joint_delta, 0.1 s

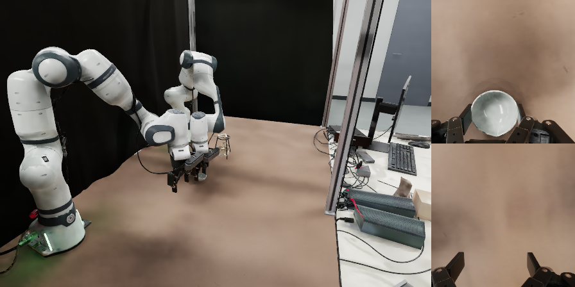R joints 43 4 2 -141 0 145 52, 340 -190 112, 0 0 -100, -15 -99 0, 88. L joints -26 31 -29 -121 28 146 -62, 326 60 22, 0 0 -100, -22 -98 0, 67. Camera 826 -1097 767, -31 86 -40, 94 33 0

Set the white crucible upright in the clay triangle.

L506489492497492492505460
